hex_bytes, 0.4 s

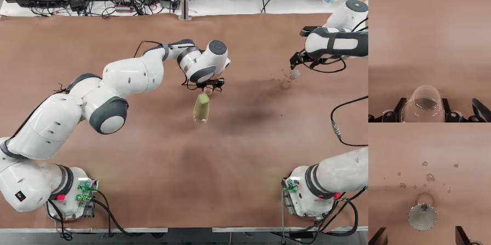R 546 875 592, -1 100 0, 100 1 3, 83. L 121 1003 554, 0 100 7, 100 0 1, 47. Camera 1043, 0 94 34, 100 0 0

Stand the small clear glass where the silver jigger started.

8037F87FC8078068040868118026EB800800800ED0
